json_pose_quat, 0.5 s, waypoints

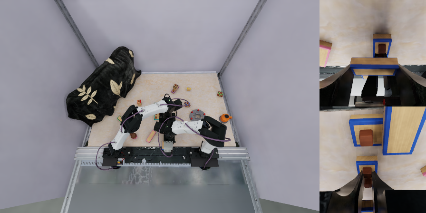R 128 -65 29, -3 2 -100, 3 100 2, 13. L 173 -52 65, -14 1 -99, -4 -100 -1, 63. Camera -150 -21 979, 48 2 -88, 1 -100 -2
{"right": {"position": [0.128, -0.065, 0.029], "rotation": [0.015, -0.016, -1.000, -0.008], "gripper": 0.013}, "left": {"position": [0.173, -0.052, 0.065], "rotation": [0.004, -0.997, 0.018, 0.070], "gripper": 0.063}}

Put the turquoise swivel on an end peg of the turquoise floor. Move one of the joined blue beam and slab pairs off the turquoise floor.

{"right": {"position": [0.114, -0.079, 0.006], "rotation": [0.049, -0.014, -0.998, 0.022], "gripper": 0.000}, "left": {"position": [0.171, -0.053, 0.067], "rotation": [0.003, -0.997, 0.022, 0.073], "gripper": 0.023}}
